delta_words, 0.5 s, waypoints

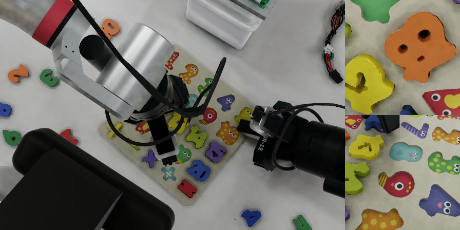R 139 806 122, -75 57 34, 42 0 91, 0. L -25 804 165, 14 99 2, -95 14 -28, 38. Camera 826, 0 98 18, 100 0 0

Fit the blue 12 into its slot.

R right 1 down 3 near 2 tipaway 0 L left 3 down 1 near 1 tipleft 2 close 11
